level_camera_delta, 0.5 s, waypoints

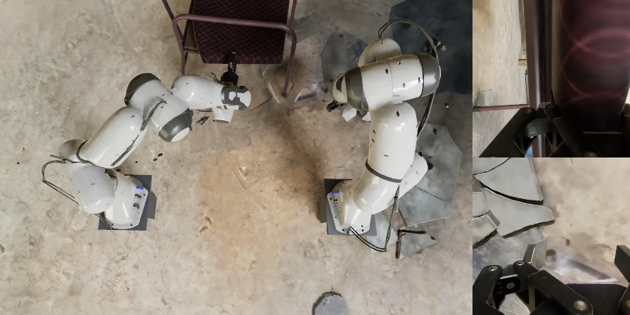R 493 1244 633, 28 93 25, -78 37 -50, 88. L -16 1138 833, 17 -5 99, 0 -100 -5, 52. Camera 1222, -1 96 28, 100 1 0

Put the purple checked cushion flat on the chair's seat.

R500500500500500500501 L499499500500500500536
